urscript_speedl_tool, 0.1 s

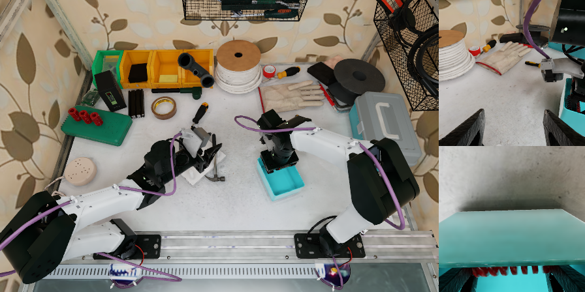R 158 801 362, -1 100 6, 95 -1 32, 50. L -41 661 384, 74 19 65, 66 0 -75, 47. Camera 840, -3 87 49, 100 4 0

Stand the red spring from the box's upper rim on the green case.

speedl(in_tool([-0.039, -0.020, -0.246, 0.17, -0.08, -0.11]), a=5) # right
rq_move(146) # right
speedl(in_tool([0.000, -0.005, -0.003, 0.00, 0.00, 0.00]), a=5) # left
rq_move(122) # left
